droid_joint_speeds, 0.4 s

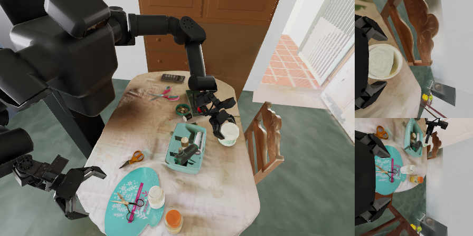R joints 53 -8 -42 -158 -23 47 30, 261 -338 144, 80 19 -57, 25 -97 2, 107. L joints 92 140 53 -91 105 -8 28, 596 148 47, 75 -24 -62, -30 -95 0, 106. Camera 543 -421 695, -25 64 -73, 93 38 1

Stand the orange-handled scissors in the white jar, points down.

[0.00, 0.00, 0.00, 0.00, 0.00, 0.00, 0.00, 0.00, -0.11, -0.17, -0.02, -0.26, -0.05, 0.02, 0.10, 0.00]
